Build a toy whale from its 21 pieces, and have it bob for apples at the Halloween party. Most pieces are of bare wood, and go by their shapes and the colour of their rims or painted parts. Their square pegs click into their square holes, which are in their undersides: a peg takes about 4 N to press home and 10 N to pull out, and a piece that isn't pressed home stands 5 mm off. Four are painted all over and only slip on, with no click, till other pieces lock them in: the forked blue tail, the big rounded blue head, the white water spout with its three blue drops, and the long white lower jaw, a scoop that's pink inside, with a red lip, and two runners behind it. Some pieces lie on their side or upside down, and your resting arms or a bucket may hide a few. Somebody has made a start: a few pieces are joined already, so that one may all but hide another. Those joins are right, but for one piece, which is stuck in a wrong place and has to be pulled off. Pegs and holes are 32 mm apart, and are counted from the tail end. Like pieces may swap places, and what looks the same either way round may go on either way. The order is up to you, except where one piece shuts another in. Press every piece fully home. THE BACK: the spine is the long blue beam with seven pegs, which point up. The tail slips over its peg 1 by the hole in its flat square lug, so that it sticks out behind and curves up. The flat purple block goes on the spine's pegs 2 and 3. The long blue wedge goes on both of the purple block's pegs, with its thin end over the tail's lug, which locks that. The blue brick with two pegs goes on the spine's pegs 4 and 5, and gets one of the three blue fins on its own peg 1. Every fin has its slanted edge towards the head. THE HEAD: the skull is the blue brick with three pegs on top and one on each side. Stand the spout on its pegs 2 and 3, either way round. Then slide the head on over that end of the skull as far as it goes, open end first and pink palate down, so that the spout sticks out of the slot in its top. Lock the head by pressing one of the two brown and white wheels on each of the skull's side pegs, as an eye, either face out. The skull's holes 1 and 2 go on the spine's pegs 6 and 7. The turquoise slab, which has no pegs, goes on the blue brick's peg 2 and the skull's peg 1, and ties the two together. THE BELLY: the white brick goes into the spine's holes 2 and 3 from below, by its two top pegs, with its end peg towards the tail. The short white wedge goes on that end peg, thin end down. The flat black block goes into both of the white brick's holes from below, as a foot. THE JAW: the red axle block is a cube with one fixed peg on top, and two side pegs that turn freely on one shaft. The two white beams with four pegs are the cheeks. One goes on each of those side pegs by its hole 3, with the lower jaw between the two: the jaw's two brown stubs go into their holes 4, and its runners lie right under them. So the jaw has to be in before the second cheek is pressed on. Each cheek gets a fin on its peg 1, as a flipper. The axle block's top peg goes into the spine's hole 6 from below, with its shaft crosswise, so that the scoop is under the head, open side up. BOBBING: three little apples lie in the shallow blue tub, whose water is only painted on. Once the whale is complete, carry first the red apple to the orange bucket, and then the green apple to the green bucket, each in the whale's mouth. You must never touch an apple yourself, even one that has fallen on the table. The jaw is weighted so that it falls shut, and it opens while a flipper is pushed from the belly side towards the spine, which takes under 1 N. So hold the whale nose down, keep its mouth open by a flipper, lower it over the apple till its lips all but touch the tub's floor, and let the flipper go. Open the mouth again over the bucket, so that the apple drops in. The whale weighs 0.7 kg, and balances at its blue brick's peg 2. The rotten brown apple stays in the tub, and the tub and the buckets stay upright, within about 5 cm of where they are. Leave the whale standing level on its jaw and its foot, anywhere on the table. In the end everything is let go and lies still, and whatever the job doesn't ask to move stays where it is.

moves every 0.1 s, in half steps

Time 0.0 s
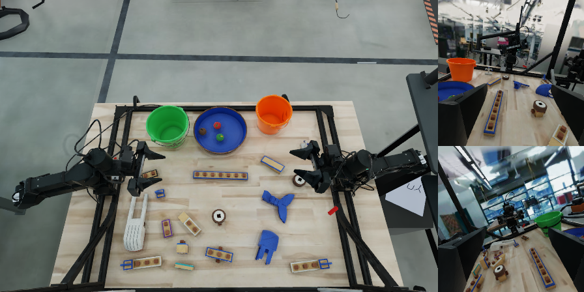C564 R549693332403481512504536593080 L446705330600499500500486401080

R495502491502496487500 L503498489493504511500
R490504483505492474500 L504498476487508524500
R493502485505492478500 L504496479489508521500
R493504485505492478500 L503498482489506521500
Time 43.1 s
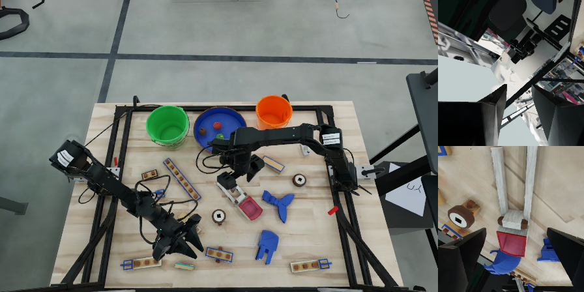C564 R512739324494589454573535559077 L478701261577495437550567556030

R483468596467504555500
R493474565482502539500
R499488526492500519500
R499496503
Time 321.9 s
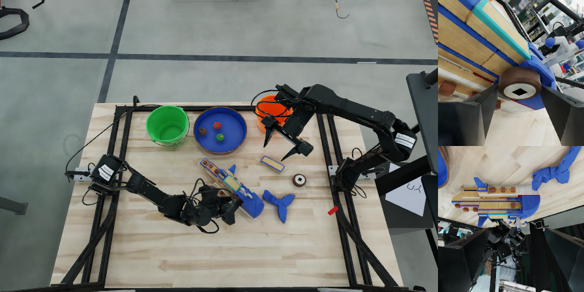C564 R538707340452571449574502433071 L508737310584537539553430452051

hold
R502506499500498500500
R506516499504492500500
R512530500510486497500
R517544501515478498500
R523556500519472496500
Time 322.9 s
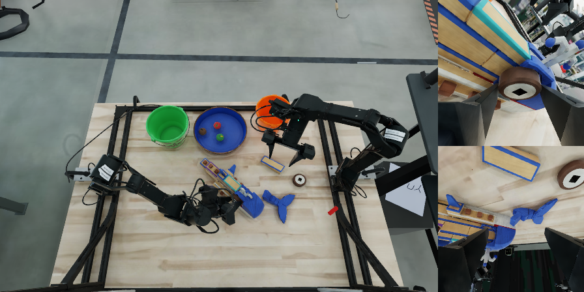C564 R550727339477584450595508470071 L508737310584537539553430452051

R554568493515446493500
R559564493512446493500
R561558493509446492500
R560550492505446492500
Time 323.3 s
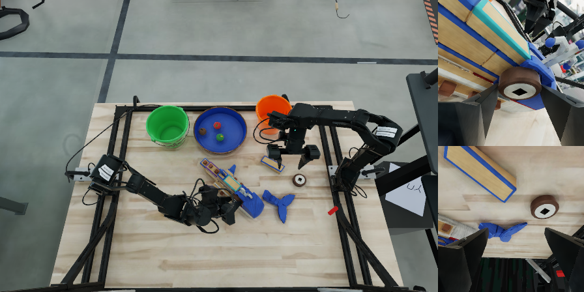C564 R562739338499588452600505507071 L508737310584537539553430452051

R555542495501450495500
R550534493500456496500
R542526496500464496500
R532518495500474496500
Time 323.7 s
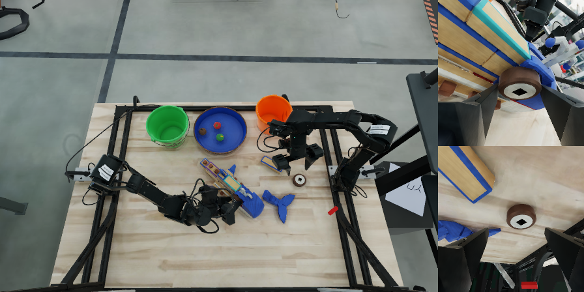C564 R571745338516587454594502535071 L508737310584537539553430452051

R518510499498484497500
R509504499499494498500
hold
hold
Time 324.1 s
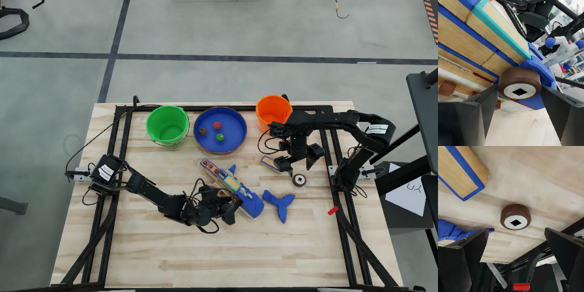C564 R573746337519587454592501540071 L508737310584537539553430452051

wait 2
R503512493500506500500
R505522490498514501500
R506526487498518501500
R506524487500510500500
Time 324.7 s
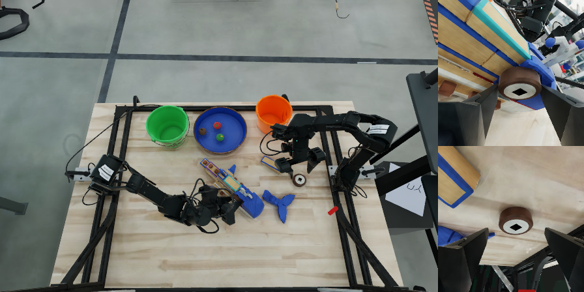C564 R574750335515587453595501532071 L508737310584537539553430452051

R505526485
R501516490
R500512493
R503512493
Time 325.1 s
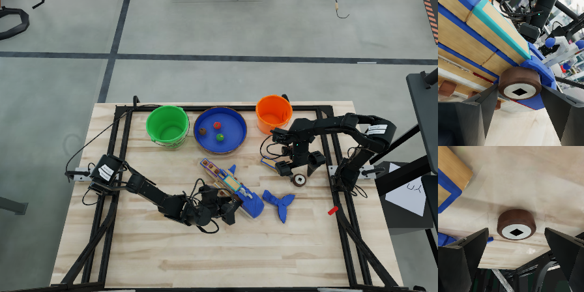C564 R575753334515587453595501532071 L508737310584537539553430452051

R503512493
R500508496
R499504498498502501464
R500502500500502500464
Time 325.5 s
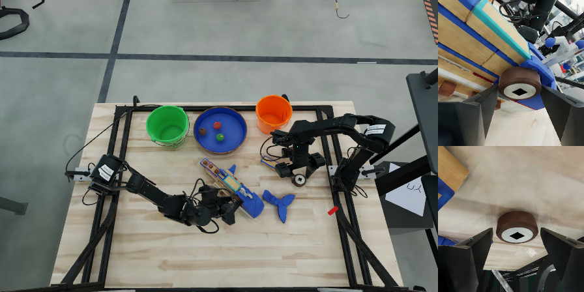C564 R575755333514587453595501531055 L508737310584537539553430452051

R502500499500500500476
R500500500500500500486
R500500500500500500486
R500500500500500500486
R496470516
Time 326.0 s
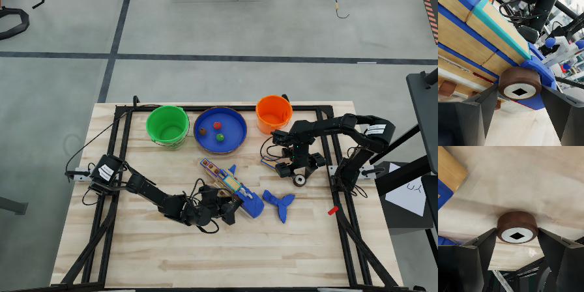C564 R575754333514587453595501531051 L508737310584537539553430452051

R491442531
R487426540
R490426538
R489426539
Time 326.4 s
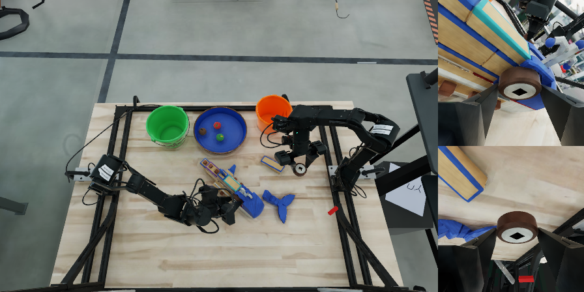C564 R573740341514587453595501531051 L508737310584537539553430452051

R487428540
R491456524
R498486508
hold
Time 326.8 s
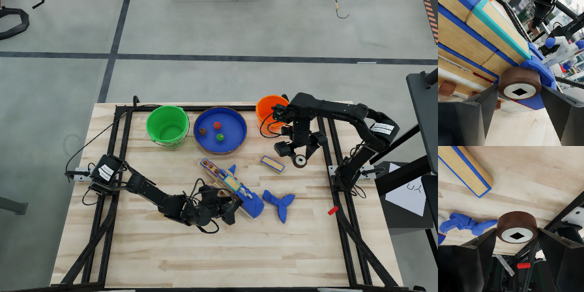C564 R571733345514587453595502531051 L508737310584537539553430452051

hold
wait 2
R497500499499498503490
R489502497498494508490
R477506493493488516490
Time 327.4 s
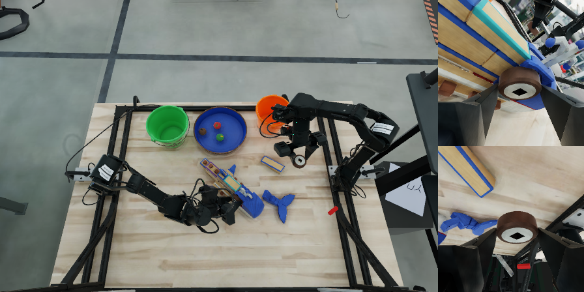C564 R570734344512587452594505533051 L508737310584537539553430452051

R466508490488482523490
R457510486486476532490
R446510484484470540490
R439510481483466545490
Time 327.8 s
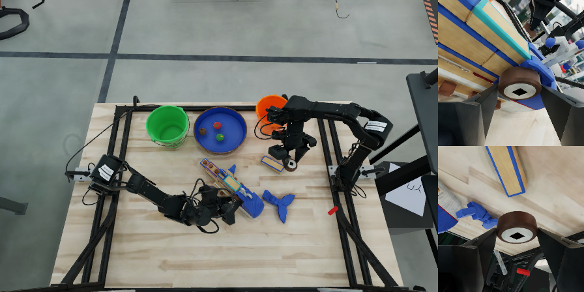C564 R561736341502583444583530547051 L508737310584537539553430452051

R434510476483464553490
R432508476483462557490
R428506473485462560490
R431504471484460563490
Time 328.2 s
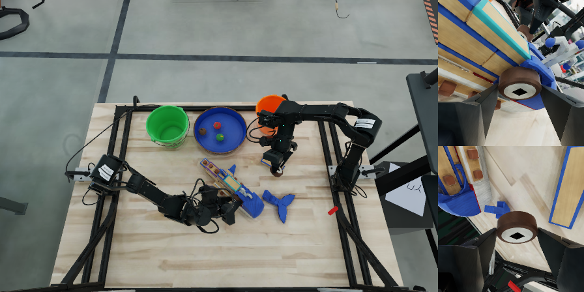C564 R546738336487574434550563560051 L508737310584537539553430452051

R431502471486462567490
R435500469487462568490
R438498470489466567490
R445494470490468564490
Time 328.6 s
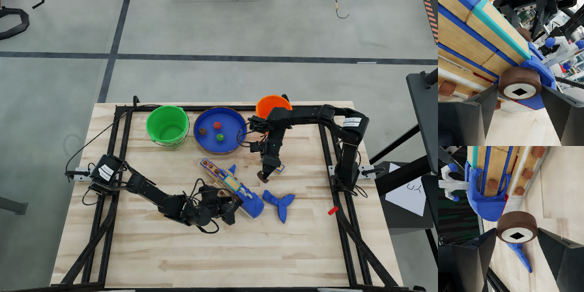C564 R533738330474558423501580560051 L508737310584537539553430452051

R449492473492472563490
R457494475493476558490
R463494478494480552490
R470492481495484545490
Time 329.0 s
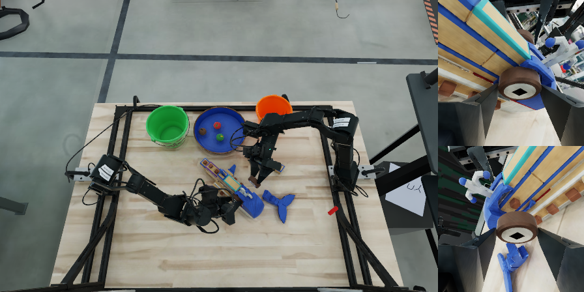C564 R524737325468542415461576553051 L508737310584537539553430452051

R476494484495488538490
R483494487498492527490
R489496493499494517490
R496498498500498507490
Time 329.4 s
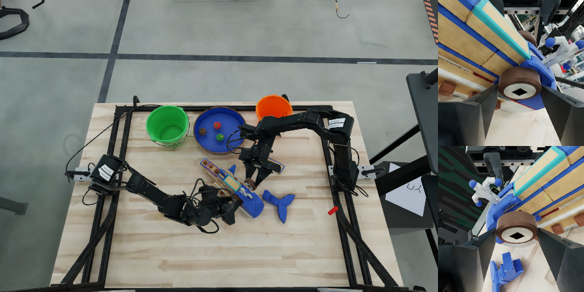C564 R521736322466535413446569549051 L508737310584537539553430452051

hold
hold
hold
hold
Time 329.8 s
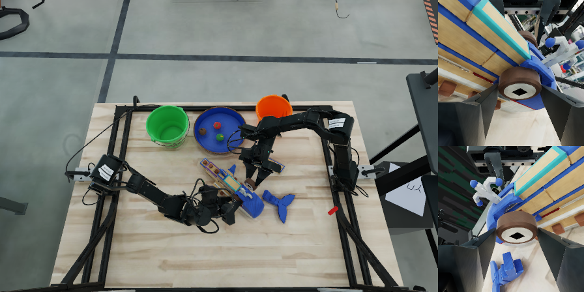C564 R521736322466535413447569549051 L508737310584537539553430452051

R496504498
R490514492501498497490
R489518493
R492510495
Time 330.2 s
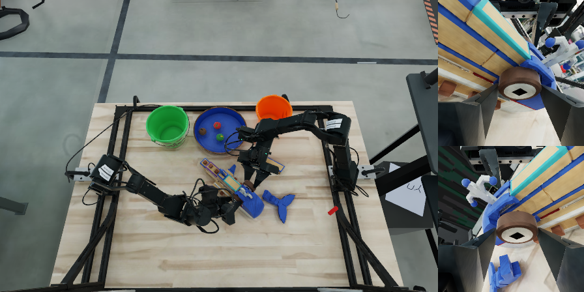C564 R520738321467536413447570548051 L508737310584537539553430452051

hold
hold
hold
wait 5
R499500498
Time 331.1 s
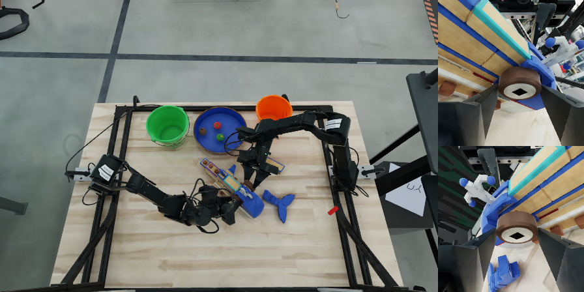C564 R520738321467536413447569548051 L508737310584537539553430452051

R496500498
R494500494
R491500493
R493500492
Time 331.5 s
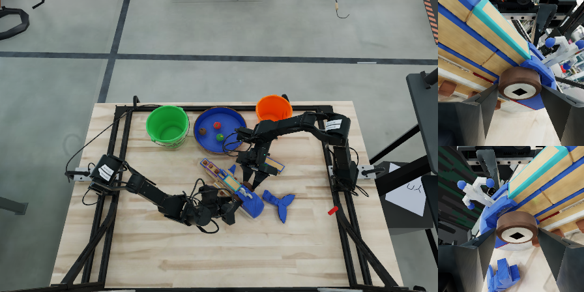C564 R519738320467536413447569549051 L508737310584537539553430452051

R494500494
R495500496
R495498496
R494496494499498503490
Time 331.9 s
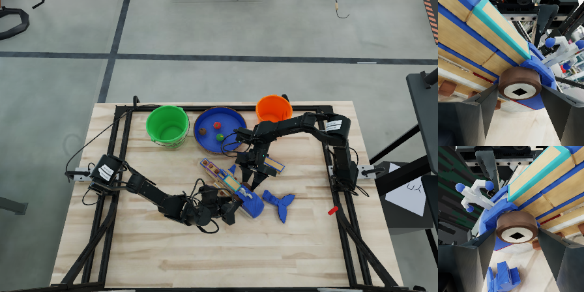C564 R518738319467536413447570549051 L508737310584537539553430452051

R493498492
R494496494
R494496494
R494496494499500503490
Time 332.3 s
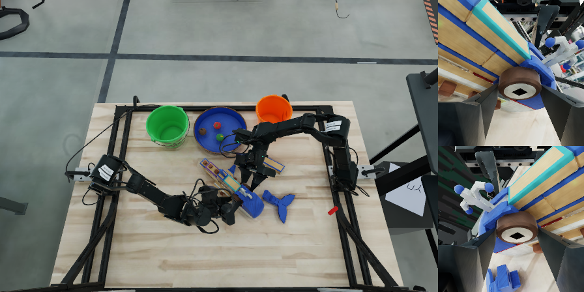C564 R517738318467536413447569548051 L508737310584537539553430452051

R492494491
R492494491
R500500500500500500490
R500500500 L503498505
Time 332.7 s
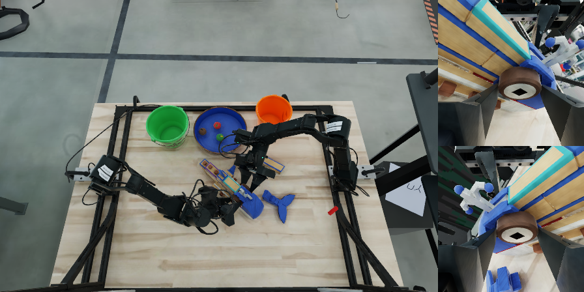C564 R517738318467536413447569549051 L507737309584537538553430452051

L503500505
hold
R498498497
R498498501 L500500504
R502500503
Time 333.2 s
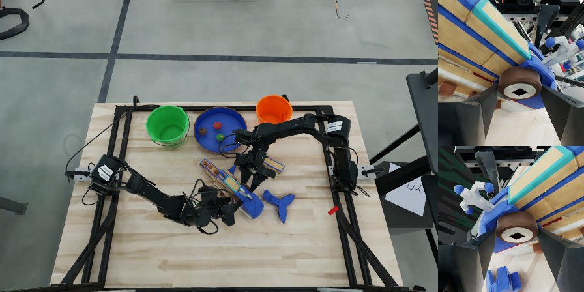C564 R517738318467536413447569549051 L508737309584537538553430452051

R503500505499500498490
R504502507
R502502503
hold
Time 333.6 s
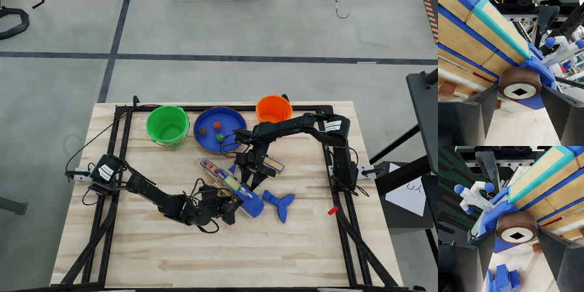C564 R517738318467536413446569548051 L508737310584537539553430452051

hold
hold
R501500502
R502500503
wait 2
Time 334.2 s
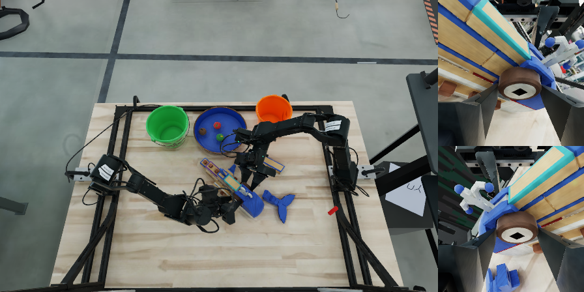C564 R517738319467535412446569548051 L508737310584537539553430452051

hold
hold
R498498497 L503500501499500498514
R494498494 L503498501499500498508
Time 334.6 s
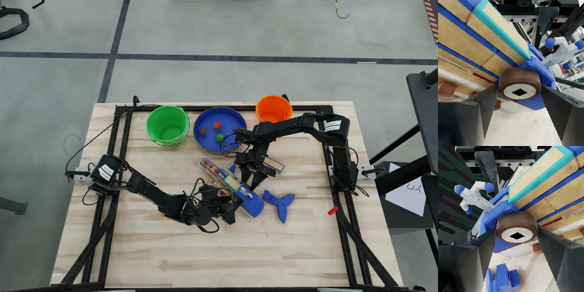C564 R517738319467535412447569548051 L508737311584537539553430452056

R495498496501500502514 L495494499500498500505
R499498498501500502511 L486494492
R500498500499500503508 L486496492
R501496506 L487496494
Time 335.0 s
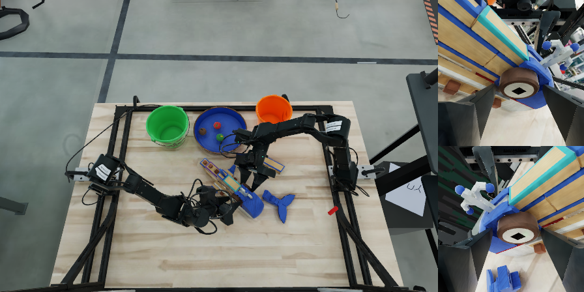C564 R517738318467535412446569548061 L506736310584537540553430453059

R502494511 L489496493
R503494512 L489498493
R503494510 L490496495
R503496510 L490496495
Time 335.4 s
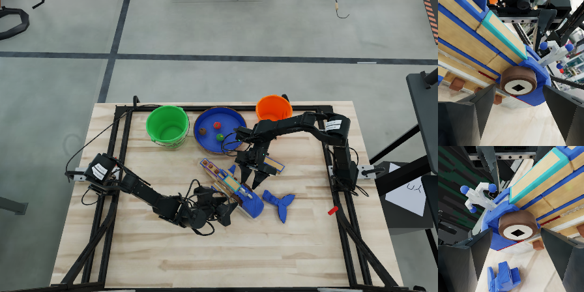C564 R518737320467535412446569548061 L504735309584537540553430452059

R502496511 L491498493
R501496509 L492498495
R502496508 L491498496
R503496510 L492498495
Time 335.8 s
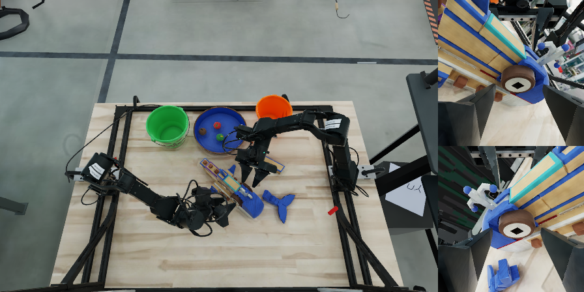C564 R518736322467535412446569548061 L502734308584537540553430452059

R502496508 L494498494
R502494508 L498500497
R502496508
R502496511
